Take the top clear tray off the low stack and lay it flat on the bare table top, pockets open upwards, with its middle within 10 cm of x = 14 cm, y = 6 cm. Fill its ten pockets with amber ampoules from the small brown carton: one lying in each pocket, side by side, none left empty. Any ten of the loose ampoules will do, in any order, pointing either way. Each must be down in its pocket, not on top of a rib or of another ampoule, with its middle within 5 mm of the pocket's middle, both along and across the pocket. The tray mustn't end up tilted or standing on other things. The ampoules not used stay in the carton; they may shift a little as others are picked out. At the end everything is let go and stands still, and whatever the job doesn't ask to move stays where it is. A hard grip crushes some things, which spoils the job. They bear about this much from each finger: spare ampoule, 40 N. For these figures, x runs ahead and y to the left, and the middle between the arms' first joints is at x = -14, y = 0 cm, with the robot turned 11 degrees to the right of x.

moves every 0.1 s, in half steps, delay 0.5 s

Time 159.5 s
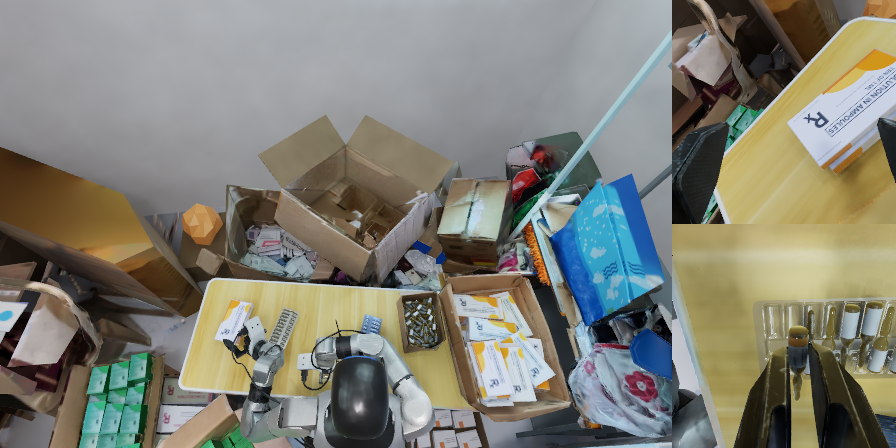C555 R494803313500600499506501600009e526736313 L418776336420534550560548564081e446765271

R498508500
R498510502
R499510504
R499510504
R499510504
R501508504
R501508504
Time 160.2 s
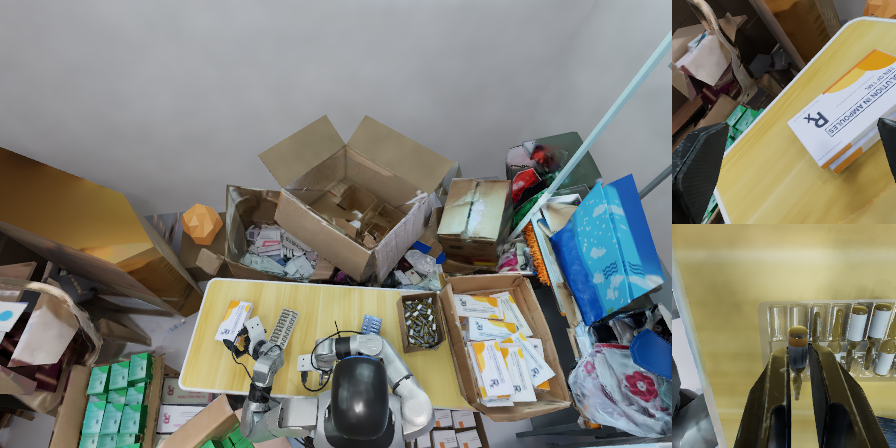C555 R494804313500600499505501600009e526736313 L418776336420534550560548564081e446765271

R499508504
R499510504
R499508504
R501506504
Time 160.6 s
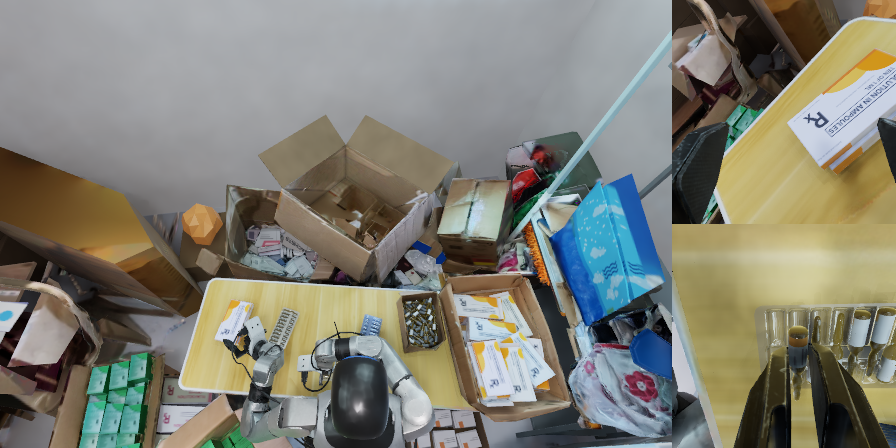C555 R494806313500600499505501600009e526737312 L418776336420534550560548564081e446765271

R501504504
R498502502500500500514
R499500504502500500505
R499500504
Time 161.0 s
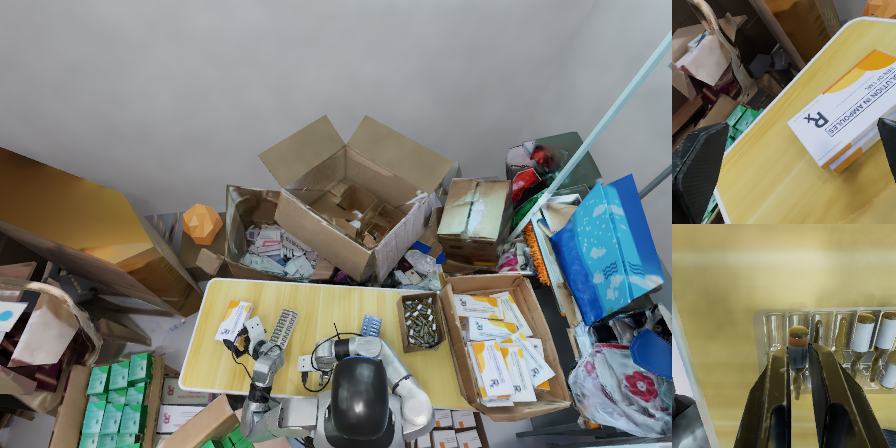C555 R494808313500600499505501600009e525738312 L418776336420534550560548564081e446765271

R499500506
hold
hold
hold
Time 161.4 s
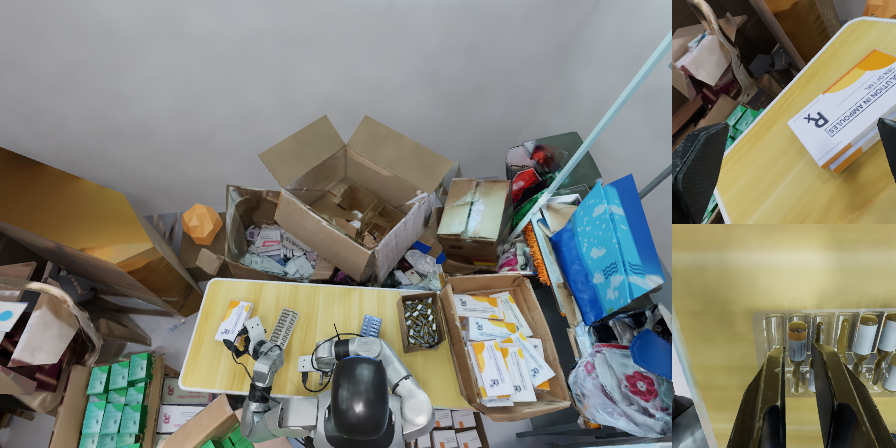C555 R494808313500600498505502600015e525738312 L418776336420534550560548564081e446765271

hold
hold
hold
hold
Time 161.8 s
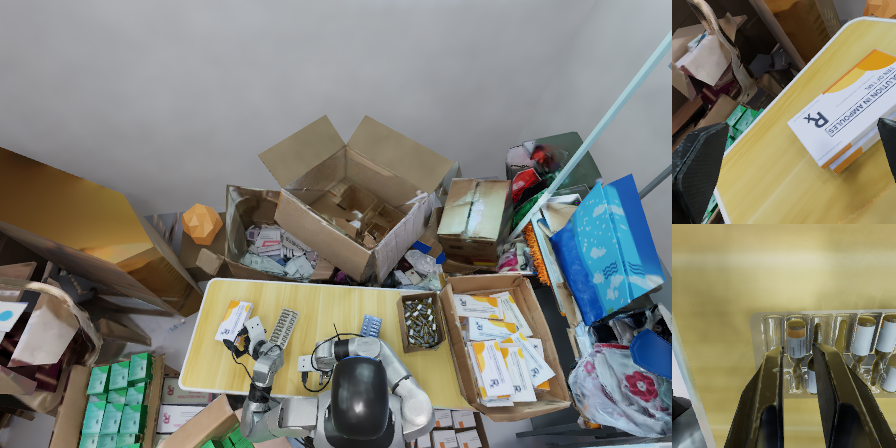C555 R494808313500600499506501600014e525738312 L418776336420534550560548564082e446765271

R502494502498502502500e507496505
R504476510495510507500e521488515
R503450516488518514500e537476527
R499422520485522521500e552464534
R498398523486522527500e562454533
R496384523489520530500e568448530
R495382517493514532500e564450520
R493396509495506529500e553458512
